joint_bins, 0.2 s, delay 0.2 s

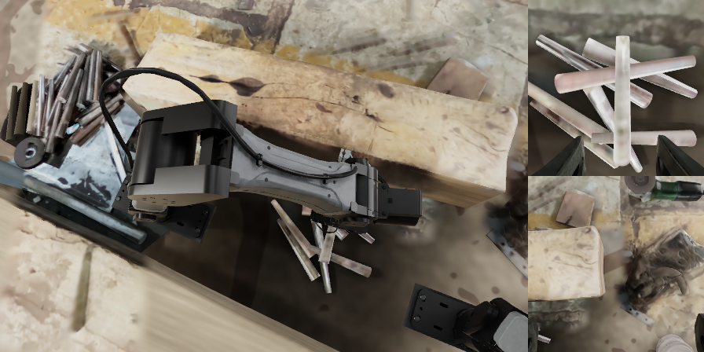R joints -12 76 99 -83 -6 -11, 276 -351 469, 51 0 -86, 1 -100 1, 98. L joints -73 117 74 -47 -4 -78, 116 -29 143, 6 2 -100, 9 -100 -2, 46. Camera -10 5 862, 20 18 -96, 36 -93 -10

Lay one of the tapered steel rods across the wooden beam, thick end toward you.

128 128 128 128 128 128 255 119 134 121 143 127 119 119
